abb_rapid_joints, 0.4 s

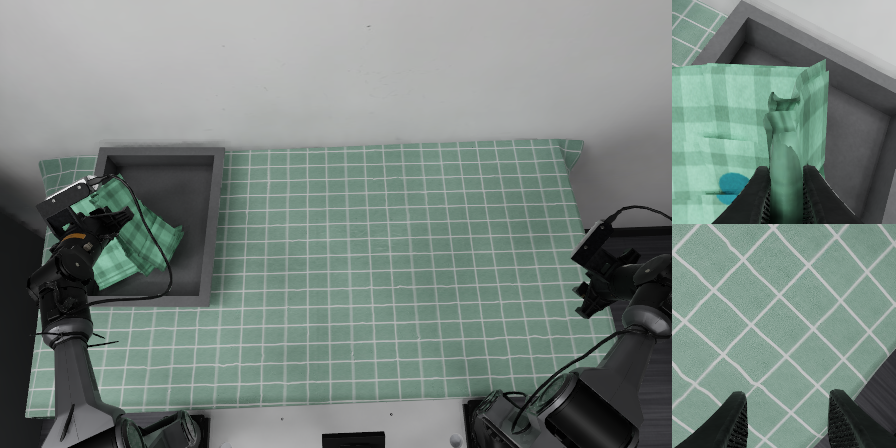R joints -45 83 -62 12 63 -95, 229 -475 170, 25 -2 -97, 68 -70 19, 36. L joints 23 78 -60 -23 31 10, 376 405 246, 72 14 -68, 37 -91 21, 12. Camera 13 3 1046, 38 -2 -93, -5 -100 0
T_ROB_R: MoveAbsJ [-45.0,82.6,-61.7,11.5,63.4,-95.5], vmax, fine, tool0;
T_ROB_R: g_MoveTo 35.7;
T_ROB_L: MoveAbsJ [22.7,78.0,-59.9,-22.8,31.0,10.2], vmax, fine, tool0;
T_ROB_L: g_MoveTo 11.8;

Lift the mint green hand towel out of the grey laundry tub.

T_ROB_R: g_MoveTo 34.6;
T_ROB_L: MoveAbsJ [25.8,66.2,-55.3,-44.3,28.0,44.6], vmax, fine, tool0;
T_ROB_L: g_MoveTo 0.0;
